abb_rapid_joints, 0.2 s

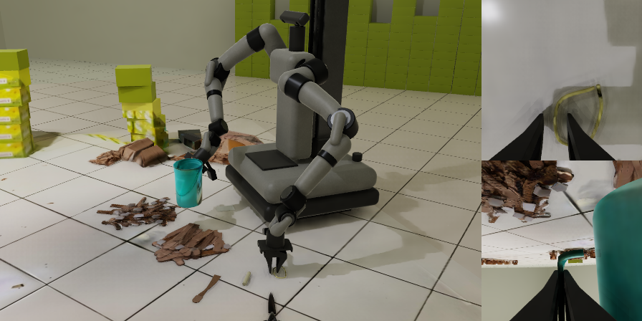R joints -54 28 -101 -94 -94 19 -50, 446 -10 175, 76 12 -64, -14 99 2, 5. L joints 15 74 -12 -91 -35 -14 -45, 273 462 13, 3 1 -100, -98 22 -3, 21. Camera 848 1689 876, -33 -88 -34, -94 35 0
T_ROB_R: MoveAbsJ [-54.1,27.7,-100.7,-94.1,-94.2,18.9,-49.8], vmax, fine, tool0;
T_ROB_R: g_MoveTo 4.9;
T_ROB_L: MoveAbsJ [15.3,74.4,-11.6,-90.8,-35.4,-14.3,-44.5], vmax, fine, tool0;
T_ROB_L: g_MoveTo 20.7;

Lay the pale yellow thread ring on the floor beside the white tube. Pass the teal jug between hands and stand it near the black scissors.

T_ROB_R: MoveAbsJ [-53.9,27.5,-100.7,-93.9,-94.8,18.8,-48.9], vmax, fine, tool0;
T_ROB_R: g_MoveTo 0.0;
T_ROB_L: MoveAbsJ [15.3,74.4,-11.7,-91.0,-35.4,-14.0,-44.7], vmax, fine, tool0;
T_ROB_L: g_MoveTo 22.1;
